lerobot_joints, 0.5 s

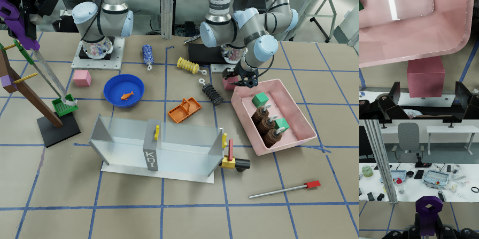R joints 88 -105 101 -144 -86 -3, 570 -242 563, 84 4 -55, 5 -100 1, 23. L joints -71 -75 -143 -72 95 -346, 220 334 76, -37 -2 -93, 7 -100 0, 81. Camera 874 6 796, -50 7 -87, 2 100 7
{"right_j1.pos": 87.7, "right_j2.pos": -104.8, "right_j3.pos": 100.8, "right_j4.pos": -143.6, "right_j5.pos": -86.0, "right_j6.pos": -3.0, "right_grip.pos": 26, "left_j1.pos": -71.3, "left_j2.pos": -75.2, "left_j3.pos": -143.0, "left_j4.pos": -72.2, "left_j5.pos": 95.5, "left_j6.pos": -346.4, "left_grip.pos": 93}

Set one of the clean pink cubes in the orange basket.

{"right_j1.pos": 87.7, "right_j2.pos": -104.8, "right_j3.pos": 100.8, "right_j4.pos": -143.6, "right_j5.pos": -86.0, "right_j6.pos": -3.0, "right_grip.pos": 0, "left_j1.pos": -70.2, "left_j2.pos": -77.9, "left_j3.pos": -147.8, "left_j4.pos": -64.8, "left_j5.pos": 95.7, "left_j6.pos": -345.8, "left_grip.pos": 93}
